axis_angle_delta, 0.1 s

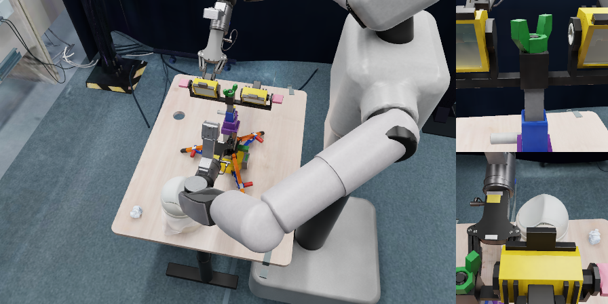R 432 -118 380, 4 83 -55, 100 -5 -2, 22. L 363 -5 239, -7 -96 -25, -100 6 1, 34. Camera 214 696 1121, 11 -59 -80, -98 -19 0

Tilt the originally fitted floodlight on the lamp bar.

right position: 0.0 0.3 0.5; rotation: -1.00 0.01 0.07 7.2; gripper: 1.0
left position: 0.0 0.0 0.0; rotation: -0.90 0.43 -0.10 0.1; gripper: 3.4
